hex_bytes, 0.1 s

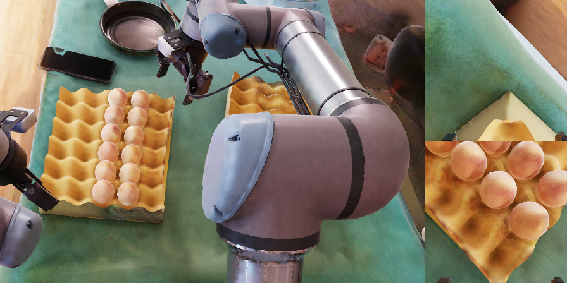R 52 801 751, -17 98 -6, -67 -7 74, 88. L -183 808 469, 31 93 20, -72 9 69, 87. Camera 909, 14 79 60, 98 -17 0

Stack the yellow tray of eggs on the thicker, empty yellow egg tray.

7FC7FC82080080080000080980481D80080080000E
